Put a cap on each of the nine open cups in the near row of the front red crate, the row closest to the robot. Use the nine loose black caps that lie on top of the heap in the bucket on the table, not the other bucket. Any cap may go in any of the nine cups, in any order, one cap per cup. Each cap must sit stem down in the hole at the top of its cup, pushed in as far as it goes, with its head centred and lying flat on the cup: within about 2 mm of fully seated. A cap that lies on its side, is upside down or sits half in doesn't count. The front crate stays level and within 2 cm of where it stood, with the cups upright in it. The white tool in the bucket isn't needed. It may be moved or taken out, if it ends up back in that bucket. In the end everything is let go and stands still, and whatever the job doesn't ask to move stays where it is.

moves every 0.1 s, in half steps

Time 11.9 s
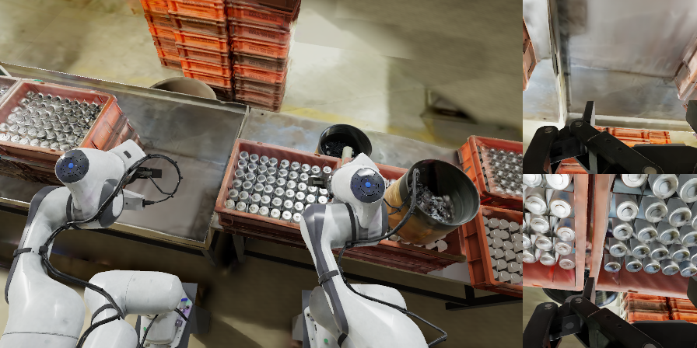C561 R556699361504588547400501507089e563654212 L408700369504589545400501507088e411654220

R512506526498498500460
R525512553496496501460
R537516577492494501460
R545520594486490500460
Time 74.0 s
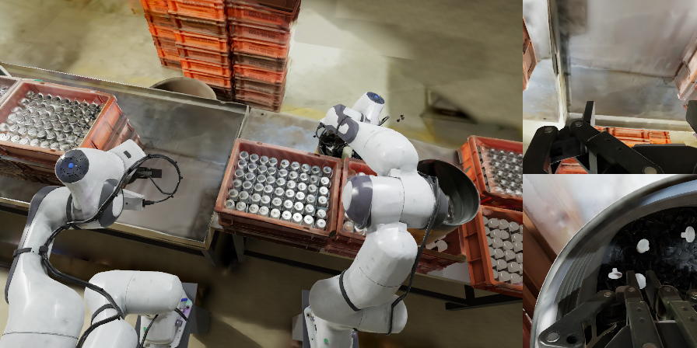C561 R577759425475597495570521568014e576644321 L408700369504589545400501507088e411654220

R523508515497446494490
R525508514495446493490
R525506514495446493490
R525506516497446492490
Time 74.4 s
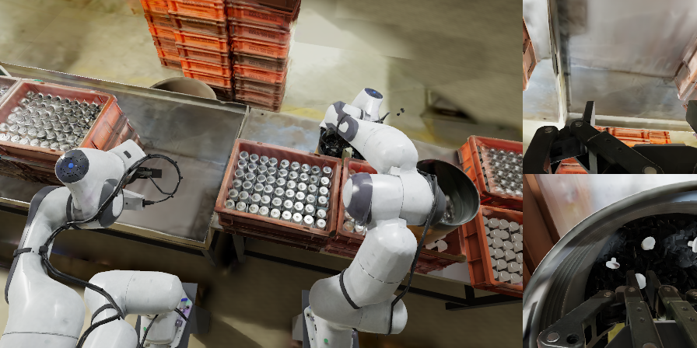C561 R578759425478597489548521585014e577646323 L408700369504589545400501507088e411654220

R525506516497446494490
R525506514497446494490
R526506512497446494490
R526506512497446492490
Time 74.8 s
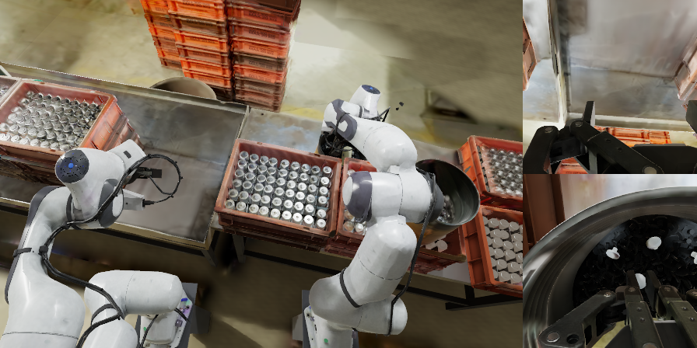C561 R579759425482597484523520595014e577648325 L408700369504589545400501507088e411654220

R528506512497446492490
R528506512497446492490
R529506514497448492490
R528508512497448492490
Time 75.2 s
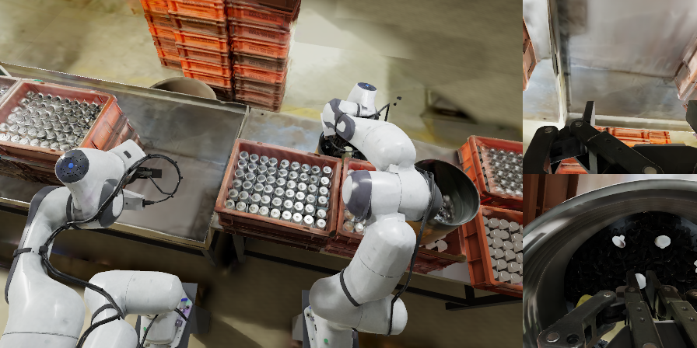C561 R581759426487597481497519598014e578649327 L408700369504589545400501507088e411654220

R526514510497460492490
R524518508497474492490
R523522506497484492490
R522518509497490492490
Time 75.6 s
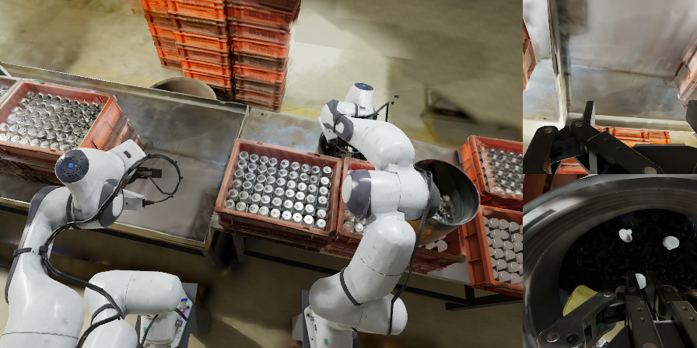C561 R582761425490597479483519597014e578650328 L408700369504589545400501507088e411654220

R520518509497494492490
R518516509497496492490
R518514511499498492490
R518510511499498492490
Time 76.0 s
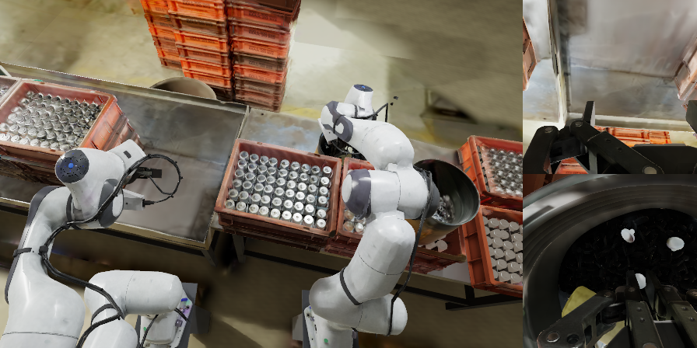C561 R582762425490597478482520596014e578651328 L408700369504589545400501507088e411654220

R518508513499498492490
R518508513499498492490
R518506513499498492490
R518506513499498492490
R514506512499498494490
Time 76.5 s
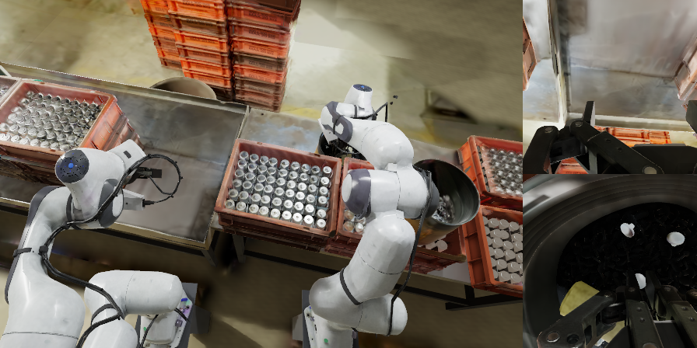C561 R584763425492597478481520596014e578651329 L408700369504589545400501507088e411654220

R509506509
R505502503
hold
R499496496
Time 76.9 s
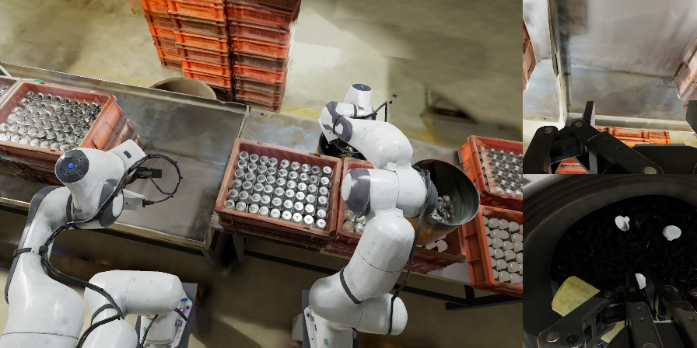C561 R585764427493597478481521596014e579653330 L408700369504589545400501507088e411654220

R497496496
R497496496
R499498496
hold
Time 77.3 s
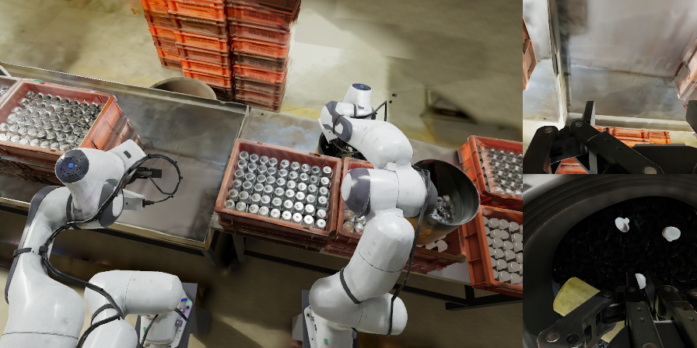C561 R584763427493597477482521596014e579653330 L408700369504589545400501507088e411654220

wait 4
R500500498
R500504498
R500504498500500500519
R500504498500500500519
R500504498500500500519
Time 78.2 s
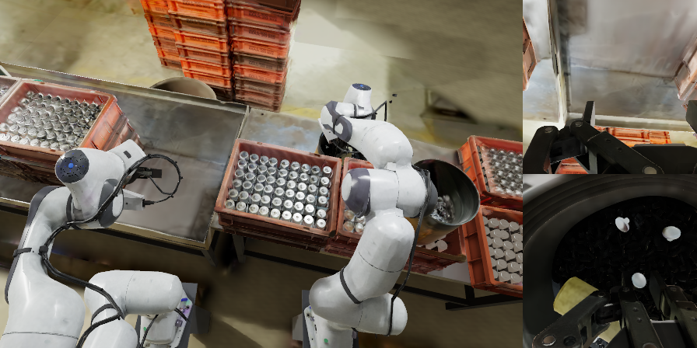C561 R584763427493597477482521596028e579653330 L408700369504589545400501507088e411654220

R500504498500500500510
R500504498
R500504498
hold
hold
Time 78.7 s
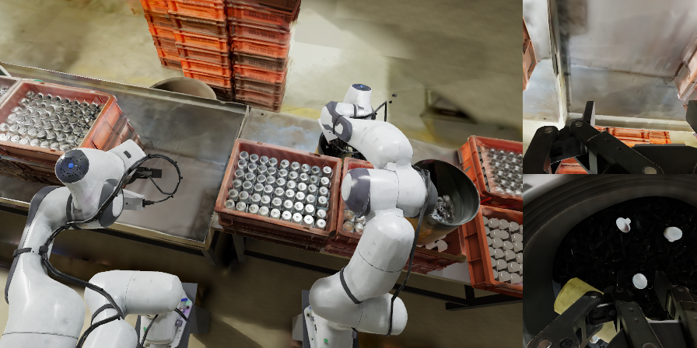C561 R584764426493597477482521596033e578652330 L408700369504589545400501507088e411654220

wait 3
R500490500
R500478500
R500474500506514497500
R498470500509526493500
R496472501513536490500
R493476497514542488500
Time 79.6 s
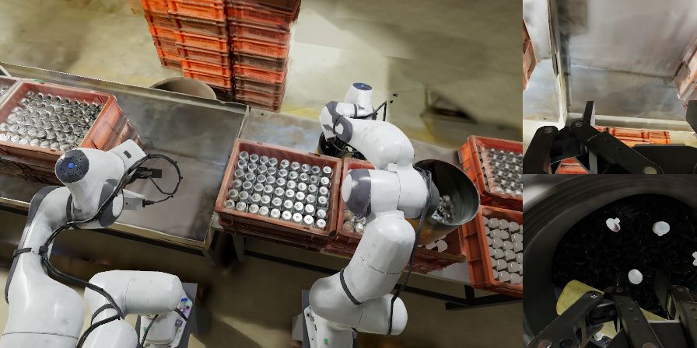C561 R585762428494598482495518598033e578651328 L408700369504589545400501507088e411654220

R493478493516544485500
R491480493514544486500
R493482493514544484500
R495484497512544484500
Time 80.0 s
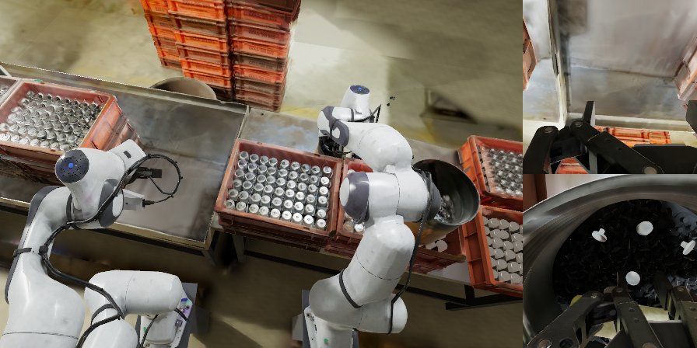C561 R584760428498599489520511597033e575647325 L408700369504589545400501507088e411654220

R498490498511544482500
R498492500509544482500
R498498500509542482500
R500502498507540483500
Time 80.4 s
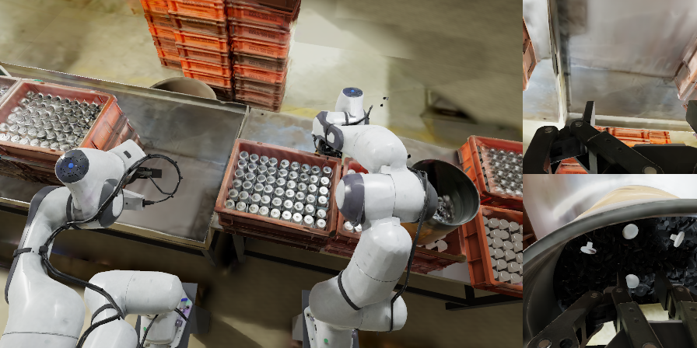C561 R583761429505600493542504591033e572646324 L408700369504589545400501507088e411654220

R499506496506528487500
R501508494503516491500
R503508493503506495500
R503504495
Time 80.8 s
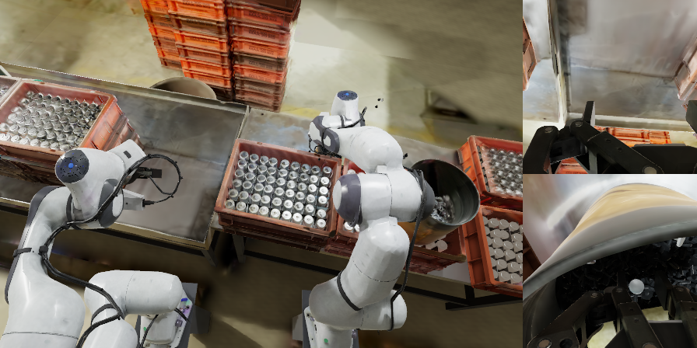C561 R583763428508599494550501586033e571646324 L408700369504589545400501507088e411654220

R503504495
R501504496
hold
hold
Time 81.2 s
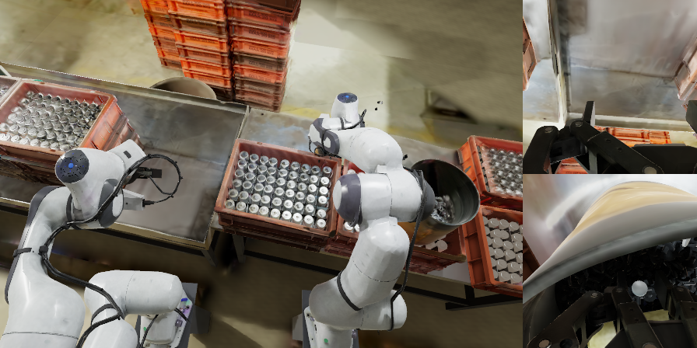C561 R583765427508600494551501586033e571646324 L408700369504589545400501507088e411654220

R502494502
R502494502
R500494502
R500494500
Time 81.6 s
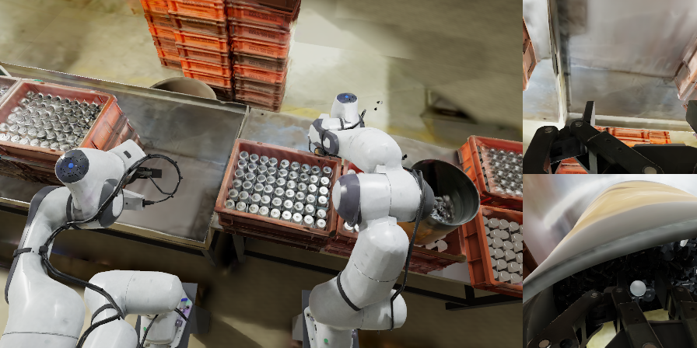C561 R583765428509599495551500586033e571646324 L408700369504589545400501507088e411654220

R500494498
R500496498
R502496498
hold
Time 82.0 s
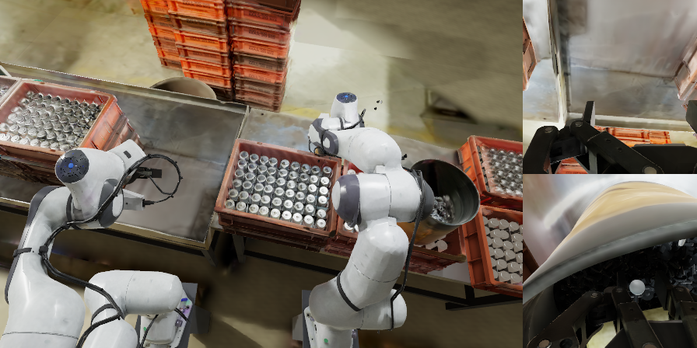C561 R583764428509599495551500586033e570646324 L408700369504589545400501507088e411654220

hold
hold
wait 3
R500500500498500500468
R500500500498500500468
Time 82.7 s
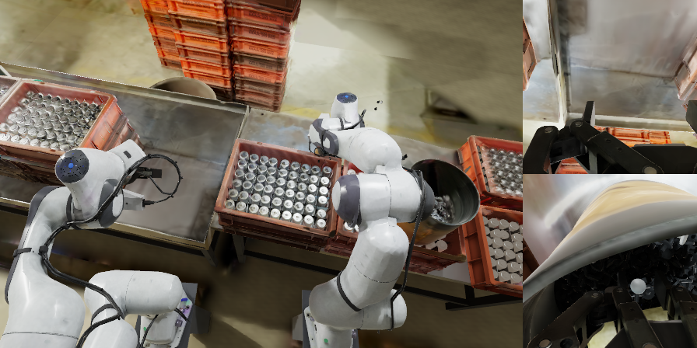C561 R583764428509599495551500586024e570645323 L408700369504589545400501507088e411654220

R500500500498500500469
R500500500498500500484
R500500500498500500487
R500500500500500500487
R498500500500500500487
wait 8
R496474503500498500490
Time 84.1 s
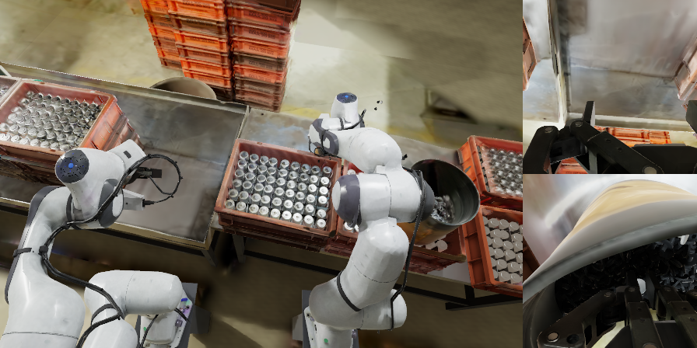C561 R583764427509599495551500586014e570645323 L408700369504589545400501507088e411654220

R495448505
R491404507500486500490
R489370510500476500490
R487348510500462502490
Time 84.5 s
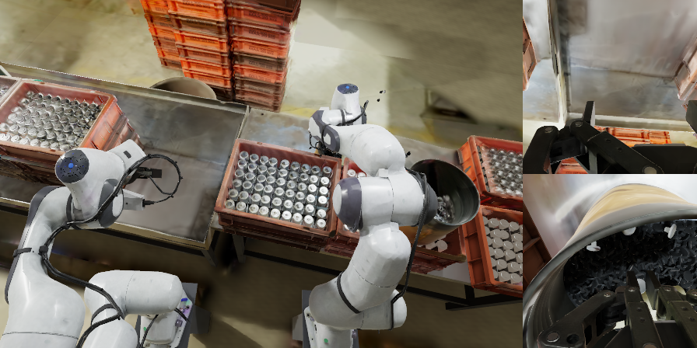C561 R582751428510599495546500589014e570642319 L408700369504589545400501507088e411654220

R487340510500456502490
R480344503500450502490
R471352496500448502490
R450376480500446502490
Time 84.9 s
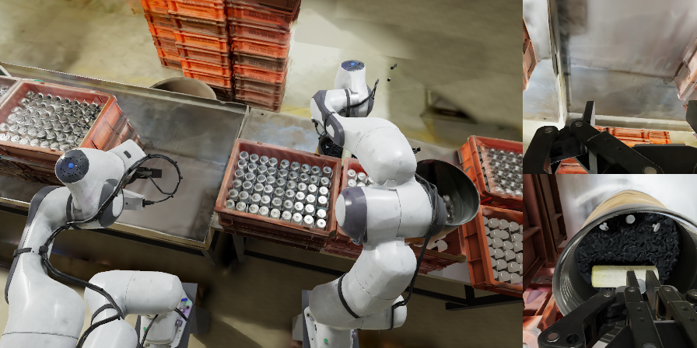C561 R578727428510599497524500597014e569637311 L408700369504589545400501507088e411654220

R433394462501444504490
R423430451501448506490
R422458442502452510490
R430482440500458512490
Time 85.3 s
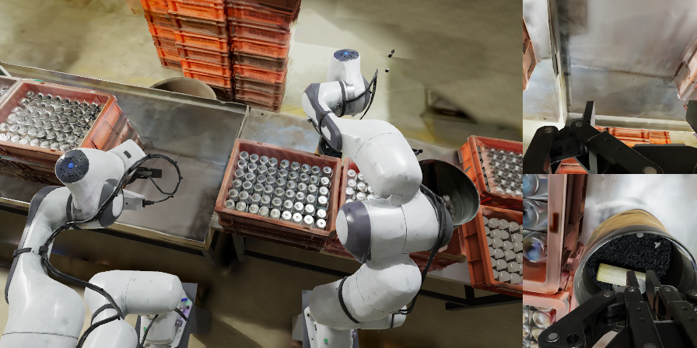C561 R567714422510599500500500600014e567633302 L408700369504589545400501507088e411654220

R429498436499460516490
R427502435499460518490
R432504444499464520490
R426504443499462520490
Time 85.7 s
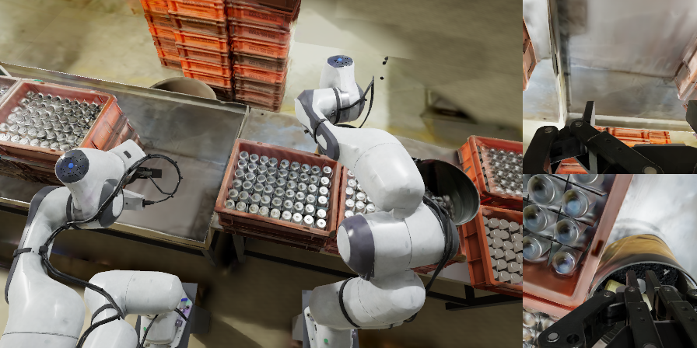C561 R558713413505600498482503598014e566630294 L408700369504589545400501507088e411654220

R422504444500460522490
R429504450501464520490
R427506447500464522490
R422506446500462522490
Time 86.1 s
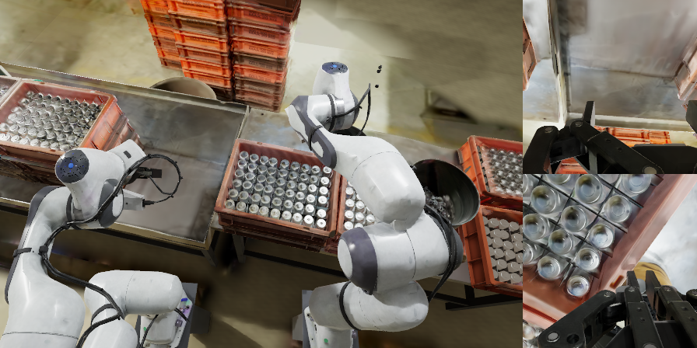C561 R548713405499600496464503593014e565629289 L408700369504589545400501507088e411654220

R432506452500466522490
R429504449498464523490
R424504445496462523490
R432504452495466521490
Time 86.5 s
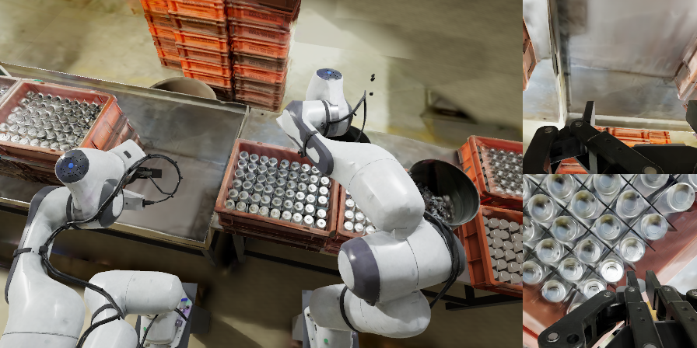C561 R538714397493599492449503586014e564628285 L408700369504589545400501507088e411654220

R427504449493466521490
R422504446493464521490
R430502452493468521490
R425502449493466521490
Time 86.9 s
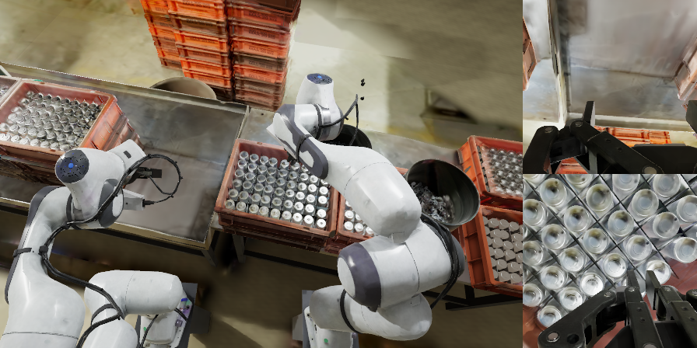C561 R528716389489598486435504576014e563628283 L408700369504589545400501507088e411654220

R423504447491464522490
R427504451491468522490
R423504449489468522490
R421504448489466522490
